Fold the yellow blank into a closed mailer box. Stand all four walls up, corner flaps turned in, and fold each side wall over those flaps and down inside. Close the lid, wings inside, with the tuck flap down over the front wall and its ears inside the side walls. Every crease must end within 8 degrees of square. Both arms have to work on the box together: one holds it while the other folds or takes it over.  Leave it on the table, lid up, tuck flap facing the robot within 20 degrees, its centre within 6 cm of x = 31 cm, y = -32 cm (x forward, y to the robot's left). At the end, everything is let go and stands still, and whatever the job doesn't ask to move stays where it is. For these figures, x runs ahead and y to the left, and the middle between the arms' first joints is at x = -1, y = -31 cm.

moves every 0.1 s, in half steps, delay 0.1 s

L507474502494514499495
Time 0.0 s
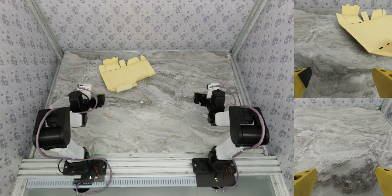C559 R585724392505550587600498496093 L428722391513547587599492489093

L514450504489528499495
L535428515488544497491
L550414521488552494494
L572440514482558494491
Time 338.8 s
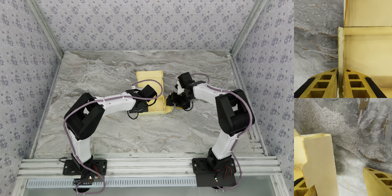C559 R537732375456589512590544497055 L490730373496591542600502506006

R460462511509490569509
R463466509509490569506
R468472505508490552500
R474478503509492537500
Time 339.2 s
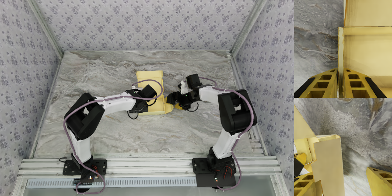C559 R534730377434574513574567497063 L490730373496591542600502506006

R478480502509492524500
R483484501506494518500
R487486500504494515500
R490488497504496512500
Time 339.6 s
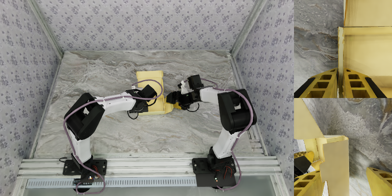C559 R532728377429569514570572500063 L490730373496591542600502506006

R493492498502496509500
R496494498
R498494501
hold
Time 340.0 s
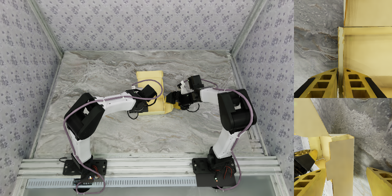C559 R531728377426566513567574501063 L490730373496591542600502506006

hold
hold
hold
R493498501500500503500
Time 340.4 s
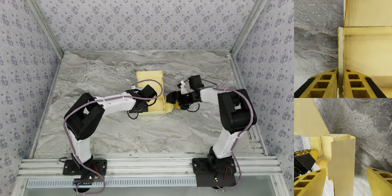C559 R531728377426566513567574502063 L490730373496591542600502506006

R484498502501500507500
R476496501499500506500
R470496498
R472494494
R471492492
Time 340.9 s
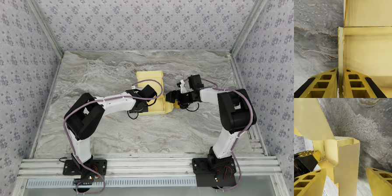C559 R530727378425564514565576503063 L490730373496591542600502506006

R476488496497502502500
R482482499498502504500
R480476501499502506500
R479472499499502508500
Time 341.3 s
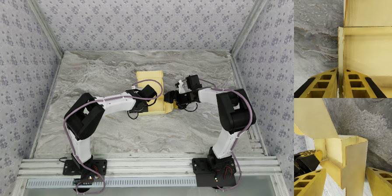C559 R528726377424564513564577502063 L490730373496591542600502506006

R474468500500500510500
R472464500501500514500
R470466498503500513500
R470468498503500513500
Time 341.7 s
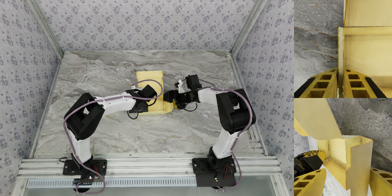C559 R526725377422561513562579500063 L490730373496591542600502506006

R473472496502500509500
R475476494501500507500
R481478495
R483478495
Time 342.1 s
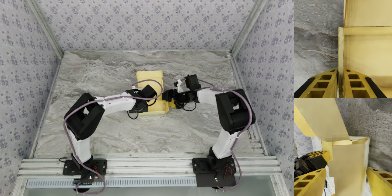C559 R524724378420559513559581500063 L490730373496591542600502506006

R485480494
R485480494
R485480494
R489482496
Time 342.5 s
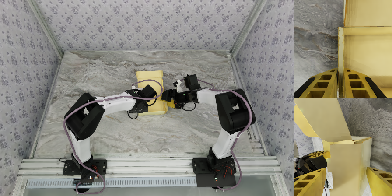C559 R523723377420558513558581499063 L490730373496591541600502506006

R496486498
R500492500
hold
hold
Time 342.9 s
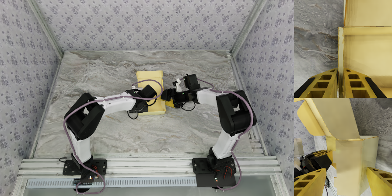C559 R522721377419557513557582501063 L490730373496591541600502506006

hold
R503504500501500502500
R504506499502502503500
R506508501
R508506504504504505500
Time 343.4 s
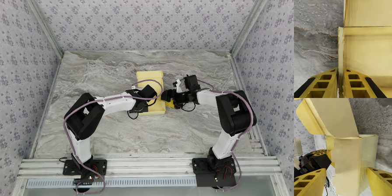C559 R522722376419556513557582500063 L490730373496591541600502505006

R510504510505504506490
R510504510505506506490
R509504511507506492487
R506504511509508480492
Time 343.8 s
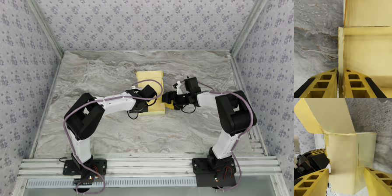C559 R522723375418555514556583501052 L490730373496591541600502506006

R504506512511510468491
R506510511510512458495
R507516509508514453495
R507516509507512451500
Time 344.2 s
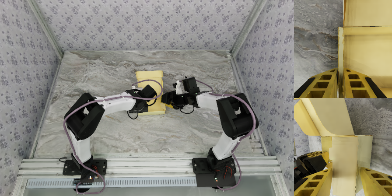C559 R522723376425563521565576503043 L489730373496591541600502506006

R509516508510512451495
R512518508513512452500
R513520510514514450504
R515522509513514449500
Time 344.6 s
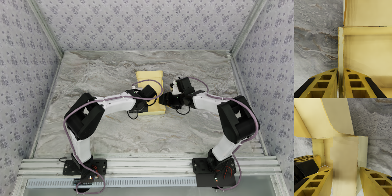C559 R522724376441575529580560505040 L489730373496591541600502506006

R517524509513514452490
R520526509512512454490
R520524509508510465490
R520522509503508475490
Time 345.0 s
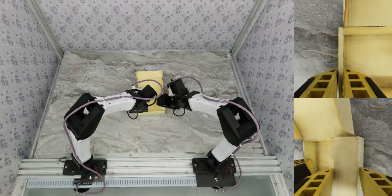C559 R521725376455581537588547505039 L489730373495591541600502506006

R519522508501506482490
R519520508499506483490
R519520508499506483490
R519520508499506483490
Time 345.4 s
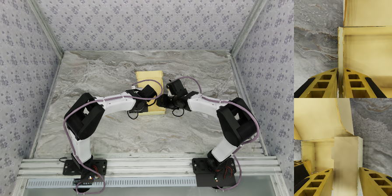C559 R521725376456582538589545505039 L489730373495591541600502506006

R518522506498504484490
R518520506498504484490
R518520506499504486490
R518520506499504486490
R516520508499504486490
R518522506499504486490
R516520508499504486490
R516520508499504486490
R516520508499504486490
R516520508499504486490
R516520508499504486490
R516520508499504486490
R512516506498504488490
R508512504499502493490
R504508502499502496490
R500502500500500500490
R501502502502500499514
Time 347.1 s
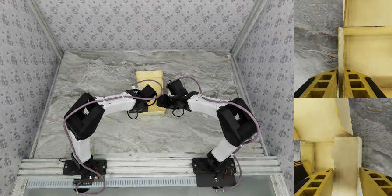C559 R522725376457582538589544505038 L489730373495591541600502506006

hold
R501504502500500497496
R501502504502502499487
R502502506503502498492
